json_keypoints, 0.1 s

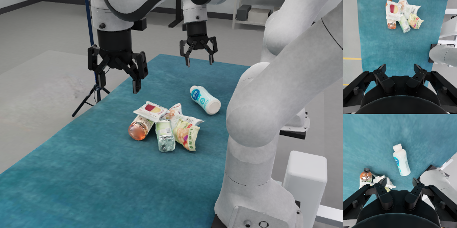R 279 -265 186, -22 27 -94, -88 -47 7, 78. L 334 254 318, 2 -3 -100, -100 -2 -1, 85. Camera -52 902 689, 31 -80 -52, -93 -36 0
{"right": {"points": [306.0, -297.0, 298.6, 322.5, -242.1, 182.4, 236.4, -287.9, 189.7]}, "left": {"points": [332.5, 257.4, 437.5, 281.8, 253.2, 316.7, 386.8, 255.4, 318.3]}}

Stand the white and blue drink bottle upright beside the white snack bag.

{"right": {"points": [304.1, -309.7, 241.4, 304.3, -237.5, 133.8, 227.8, -298.6, 137.2]}}
